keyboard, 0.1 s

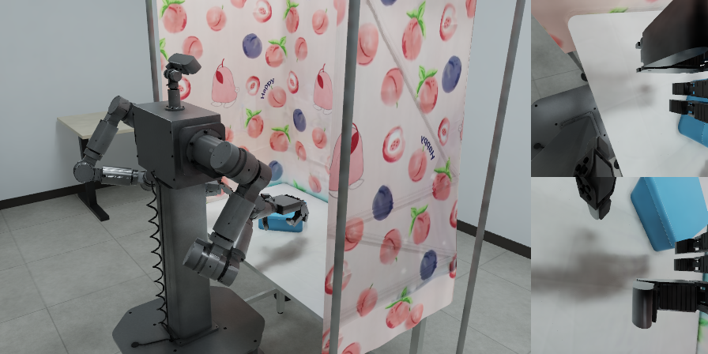R 66 784 1629, -10 97 23, -96 -3 -28, 122, tips -60 -30 151, -103 -170 146, -78 -189 142, -6 -90 63. L -220 796 1796, -6 97 -23, 70 20 68, 122, tips -62 49 146, -91 186 128, -70 213 122, -11 105 32. Camera 874, 0 34 94, 100 0 0

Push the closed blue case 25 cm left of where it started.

R> d1 f12 q4 L> z2
